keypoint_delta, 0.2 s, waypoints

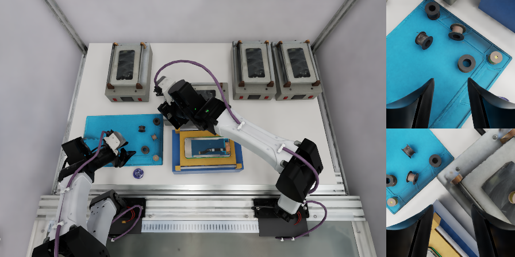R -65 691 305, -53 73 43, 63 0 78, 52. L -248 776 199, 65 48 59, 67 0 -74, 44. Camera 844, 0 94 34, 100 0 0

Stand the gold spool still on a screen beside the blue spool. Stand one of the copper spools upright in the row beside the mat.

R533482528494496494496496504 L514506523514485489514484501
